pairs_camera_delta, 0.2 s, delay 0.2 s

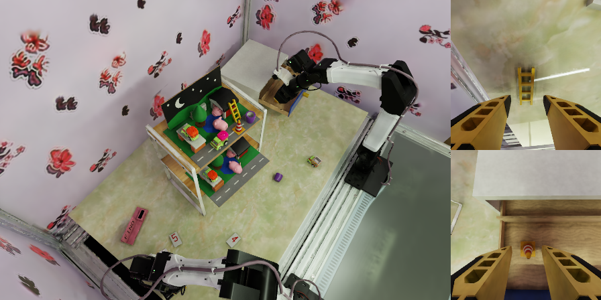R 224 -229 1190, -46 18 87, 53 -73 43, 43. L -146 419 914, 2 52 85, 76 -56 33, 50. Camera 1024, 0 -52 -86

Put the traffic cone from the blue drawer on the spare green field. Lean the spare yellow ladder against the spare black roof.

R: position x=-1 y=+8 z=+17 rotation rx=+0.0 ry=-0.2 rz=+0.7 grip=+1 | L: position x=-5 y=+4 z=+12 rotation rx=+0.0 ry=-0.9 rz=+0.5 grip=+1
